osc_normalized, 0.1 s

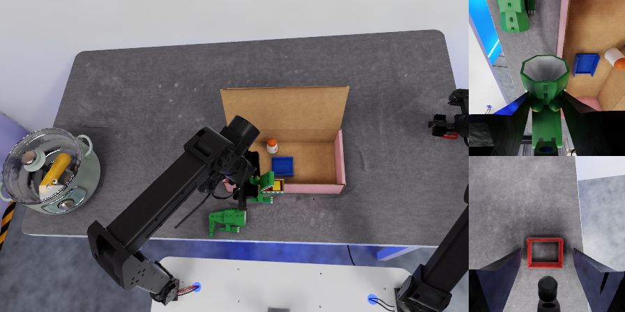R 459 -493 16, 32 -5 -95, -15 -99 0, 66. L 248 57 171, -1 -33 -94, 100 -1 -1, 38. Camera -13 2 944, 40 14 -91, 4 -99 -13

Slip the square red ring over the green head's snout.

[0.001, 0.000, -0.003, 0.000, 0.000, 0.000, -0.51, 0.000, 0.000, 0.000, 0.000, 0.000, 0.000, 1.00]
